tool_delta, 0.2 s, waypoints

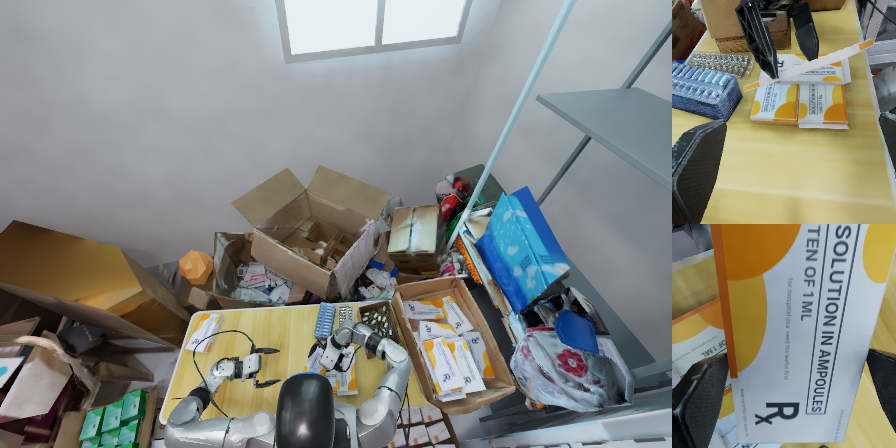R -91 1014 255, -59 71 -39, -78 -38 49, 76. L -224 949 231, 91 37 18, 16 8 -98, 81. Camera 1125, -2 74 67, 100 3 0

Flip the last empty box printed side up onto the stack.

R490494508514486489490 L489493486501489498502
